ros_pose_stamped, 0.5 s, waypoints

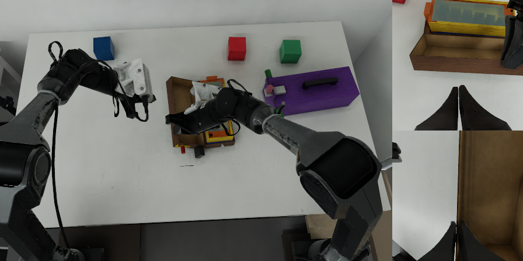R 313 38 75, 9 56 -83, 9 -83 -55, 2. L 388 107 111, 8 -60 -79, -99 -14 1, 0. Camera 0 -1 853, 37 -1 -93, -3 -100 0
right_pose: {position: {x: 0.3130, y: 0.0382, z: 0.0746}, orientation: {x: -0.955, y: -0.029, z: -0.053, w: 0.290}}
right_gripper: {position: 0.0017}
left_pose: {position: {x: 0.3879, y: 0.1071, z: 0.1106}, orientation: {x: 0.716, y: -0.620, z: 0.240, w: 0.214}}
left_gripper: {position: 0.0000}

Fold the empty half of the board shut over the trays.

right_pose: {position: {x: 0.3167, y: 0.0281, z: 0.0906}, orientation: {x: -0.908, y: -0.005, z: -0.047, w: 0.416}}
right_gripper: {position: 0.0000}
left_pose: {position: {x: 0.3909, y: 0.0790, z: 0.0926}, orientation: {x: 0.728, y: -0.605, z: 0.244, w: 0.211}}
